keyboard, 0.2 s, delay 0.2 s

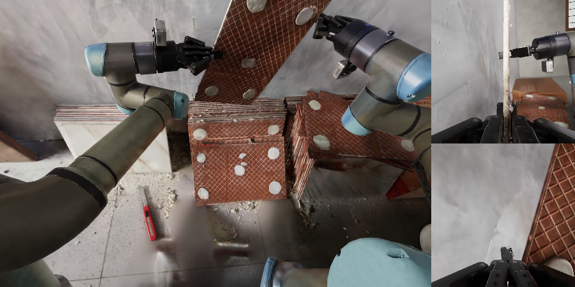R 285 271 572, -33 10 94, -94 0 -33, 0. L 15 341 504, 97 8 25, 24 8 -97, 9. Camera 858, 2 85 52, 100 -3 0

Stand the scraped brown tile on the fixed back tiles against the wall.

R> a1 r1 w3 L> d1 f2 w2 x8
